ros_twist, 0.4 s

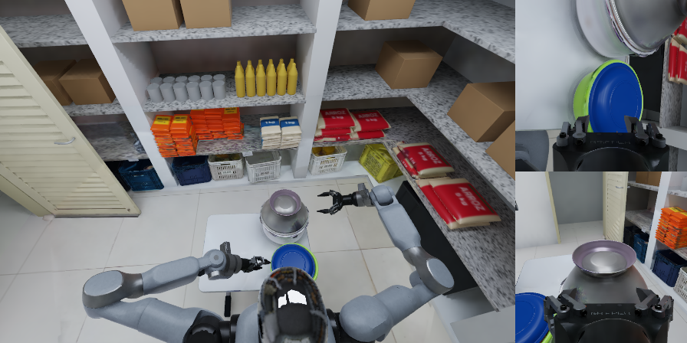R 548 -255 295, 23 86 -45, 97 -26 -1, 92. L 297 31 183, 19 -68 -71, 11 -70 71, 56. Camera -92 57 1283, 66 -1 -75, -5 -100 -3

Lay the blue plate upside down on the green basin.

finished: true
